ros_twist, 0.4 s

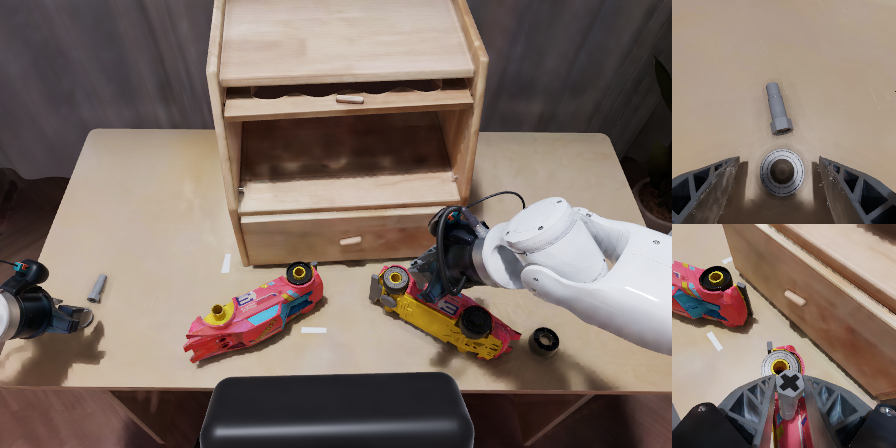R 403 -143 169, 40 47 -79, 77 -64 0, 19. L 403 436 47, 49 -18 -85, -35 -94 0, 55. Camera -4 2 853, 58 -2 -81, -2 -100 1

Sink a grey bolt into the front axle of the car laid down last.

right_twist: {linear: {x: 0.005, y: 0.012, z: 0.000}, angular: {x: 0.00, y: 0.00, z: 0.00}}
right_gripper: {position: 0.000}
left_twist: {linear: {x: 0.000, y: -0.003, z: -0.029}, angular: {x: 0.00, y: 0.00, z: 0.00}}
left_gripper: {position: 0.056}
